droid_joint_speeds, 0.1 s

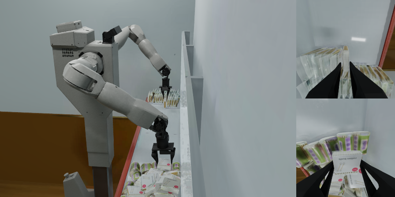R joints 37 -106 -6 93 -18 -7 52, 497 -584 93, 11 1 -99, 99 -5 11, 66. L joints -44 119 10 -111 36 17 42, 452 387 84, 0 -15 -99, -100 0 0, 23. Camera 547 -1812 876, -10 93 -34, 99 11 0

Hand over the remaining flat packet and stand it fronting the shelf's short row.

[-0.56, 0.25, 0.22, 0.19, 0.08, -0.12, 0.16, 0.32, 0.22, 0.03, -0.11, -0.06, 0.06, 0.01, 0.10, 0.76]
